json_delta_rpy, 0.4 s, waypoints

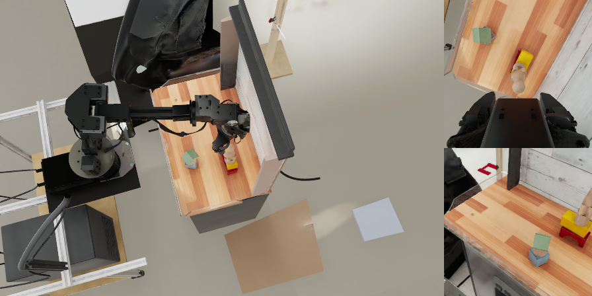R 334 -89 215, 0 0 -100, 91 41 0, 55. Camera 237 -371 1095, 8 29 -95, 96 -27 0

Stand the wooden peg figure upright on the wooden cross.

{"arm": {"position": {"x": -0.3, "y": -0.2, "z": 3.8}, "rotation": {"roll": -0.4, "pitch": -0.6, "yaw": -0.2}, "grip": 1.00}}
